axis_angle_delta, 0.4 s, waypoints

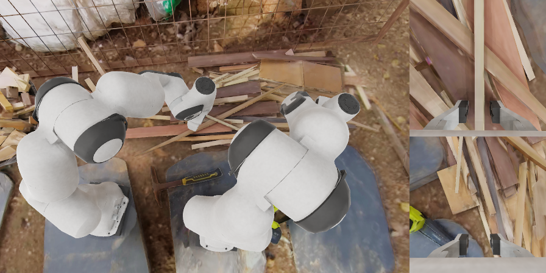R 372 -556 180, 0 -1 -100, 98 -17 0, 31. L 419 -110 85, -2 7 -100, -96 29 4, 30. Camera 80 -170 1098, 22 3 -97, 12 -99 0

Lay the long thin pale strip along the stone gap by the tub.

right position: 0.0 0.0 0.0; gripper: 3.2
left position: 0.0 0.0 0.0; rotation: 0.38 -0.20 0.90 0.1; gripper: 0.0
